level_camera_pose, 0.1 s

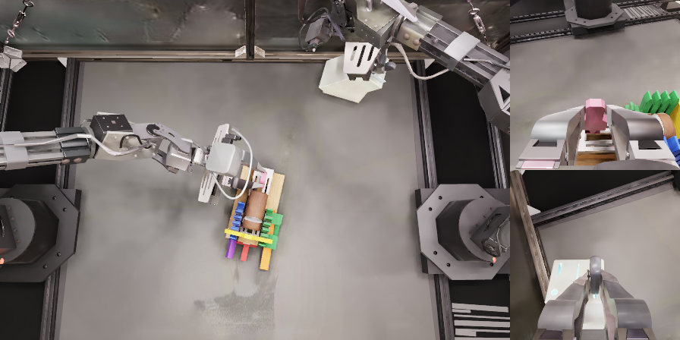R 264 614 323, 47 87 -13, -31 3 -95, 10. L 20 647 105, 85 48 -20, -24 3 -97, 20. Camera 769, 2 98 18, 100 -2 0
R566653331547587487469503405010 L505662276585548480476503403020

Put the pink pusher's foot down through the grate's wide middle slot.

R566653331547587487469503405000 L503668276584550479476500403000
